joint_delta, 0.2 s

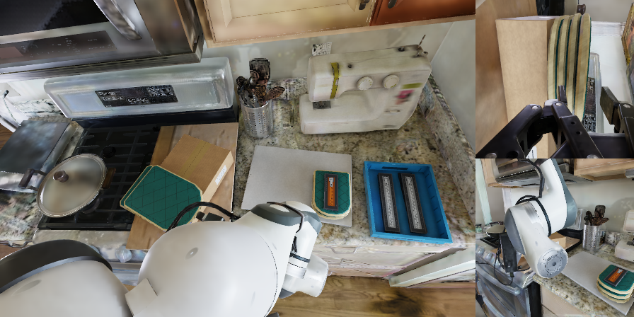R joints -29 6 -12 -156 74 94 -72, 368 13 173, 43 89 -16, 8 14 99, 41. Camera 142 -205 847, 53 16 -83, 7 -99 -15

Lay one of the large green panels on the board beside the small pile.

R510487516487526517500501
